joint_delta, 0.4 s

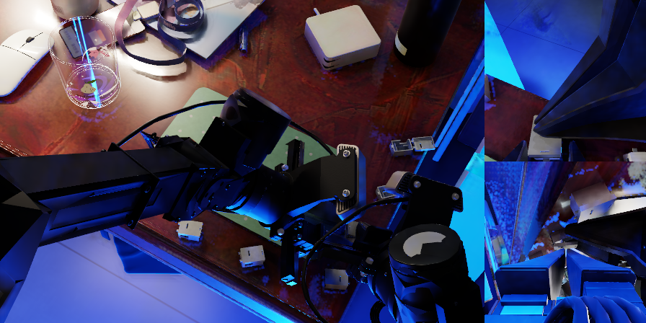R joints 31 82 23 25 15 38, 324 -150 29, 79 21 -57, 5 92 39, 0. L joints -40 129 85 -6 41 39, 332 -130 13, -7 -82 -57, -100 8 0, 25. Camera 0 1 704, 52 -2 -85, 1 -100 3

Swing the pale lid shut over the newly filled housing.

R521511517453538493500 L508468498464505508500
